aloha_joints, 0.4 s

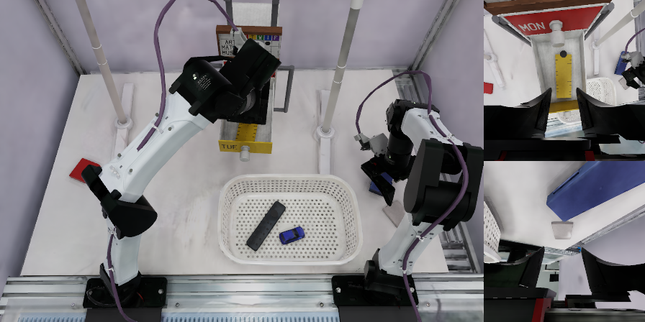R joints -11 102 71 -69 9 -39, 236 -400 79, -20 -11 -97, 48 -88 0, 80. L joints -51 113 139 -78 -25 -32, 320 2 322, 67 -15 -72, -19 -98 3, 51. Camera -175 0 944, 51 2 -86, 0 -100 -2
[-0.893, 1.966, 2.418, -1.369, -0.442, -0.559, 0.57, -0.190, 1.787, 1.244, -1.198, 0.149, -0.683, 0.89]

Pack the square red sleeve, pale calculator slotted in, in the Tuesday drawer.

[-0.953, 1.917, 2.408, -1.392, -0.560, -0.534, 0.57, -0.190, 1.787, 1.244, -1.198, 0.149, -0.683, 0.90]
